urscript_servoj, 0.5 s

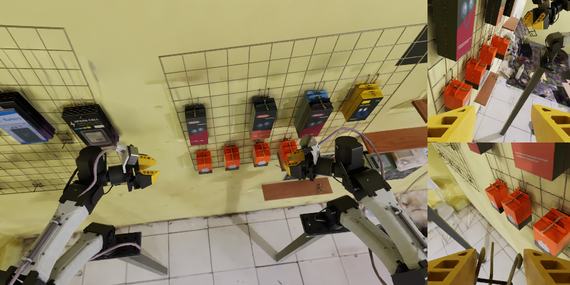R joints 14 28 27 -31 -41 -7, 169 -243 389, 45 80 -40, 79 -57 -25, 37. L joints -17 44 29 -10 59 6, 179 199 424, 21 -95 -22, -93 -26 27, 45. Camera -192 29 1144, 52 -3 -85, -10 -99 -2
servoj([0.2418, 0.4908, 0.4706, -0.5428, -0.7220, -0.1271]) # right
rq_move(155) # right
servoj([-0.2886, 0.7695, 0.5037, -0.1708, 1.0350, 0.0992]) # left
rq_move(133) # left

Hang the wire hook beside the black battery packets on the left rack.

servoj([0.7719, 0.9532, 0.4908, 0.2886, -0.6519, 0.2504]) # right
rq_move(255) # right
servoj([-0.8558, 1.1616, 0.5736, 0.4094, 0.7554, -0.3816]) # left
rq_move(132) # left
